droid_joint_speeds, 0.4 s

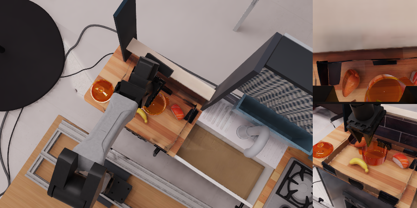R joints 7 92 58 -34 4 11, 315 31 54, 37 -3 -93, -9 -100 0, 33. Camera 196 -83 953, 13 7 -99, 53 -85 1

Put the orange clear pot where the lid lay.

[0.00, 0.03, -0.08, 0.12, 0.00, 0.00, 0.56]
